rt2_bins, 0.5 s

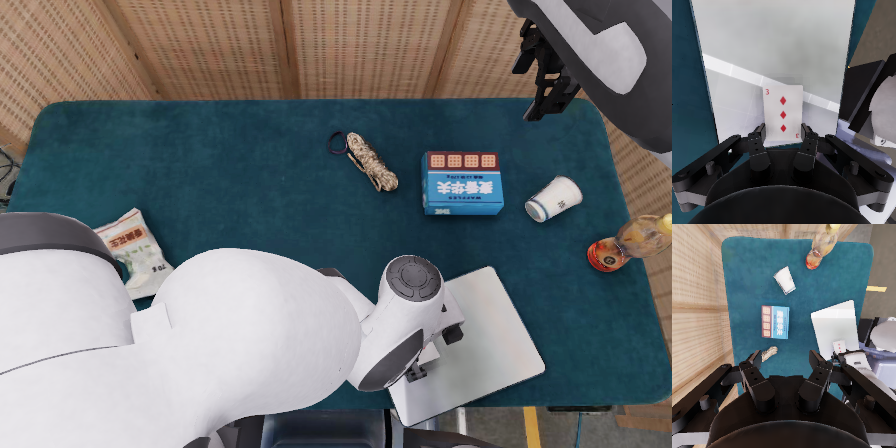R 548 -242 390, -1 3 -100, -99 -12 1, 74. L 214 -122 36, -19 -8 -98, -89 -41 21, 52. Camera 133 -20 868, 37 5 -93, 9 -100 -2

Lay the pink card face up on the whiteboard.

0 128 128 128 128 128 128 32 128 128 127 128 128 128 218
